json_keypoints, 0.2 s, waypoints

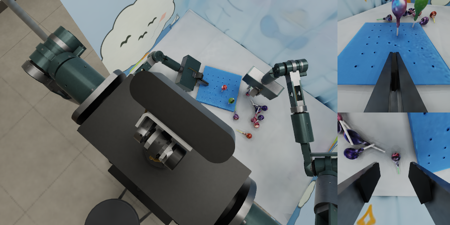R 509 -115 79, 15 -1 -99, 0 100 -1, 43. L 405 86 31, 33 -78 -53, -92 -39 0, 0. Camera -12 -26 1006, 18 16 -97, 65 -76 0
{"right": {"points": [491.6, -113.9, 197.9, 508.9, -146.6, 79.4, 509.2, -83.2, 78.9]}, "left": {"points": [365.0, 179.4, 94.5, 395.8, 81.8, 31.0, 414.2, 89.7, 30.9]}}

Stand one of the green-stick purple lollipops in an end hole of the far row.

{"right": {"points": [484.4, -113.8, 189.1, 507.9, -146.9, 71.7, 508.1, -82.8, 71.2]}, "left": {"points": [364.9, 179.5, 94.2, 395.6, 82.0, 30.7, 414.0, 89.9, 30.6]}}
